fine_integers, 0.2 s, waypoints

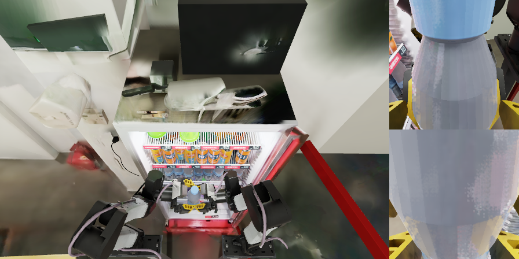R 175 -13 523, -5 97 -22, 100 5 1, 54. L 176 -1 562, 3 -97 -25, -100 -3 -1, 80. Camera -99 -22 1448, 57 1 -82, 1 -100 -1
17474,-1270,52338,-13198,-14038,-10696,5425,17632,-149,56162,14160,-13807,11014,7975

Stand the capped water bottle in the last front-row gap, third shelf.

17494,-1264,52363,-13180,-14054,-10726,1355,17491,-12,55782,14292,-13714,11003,7981
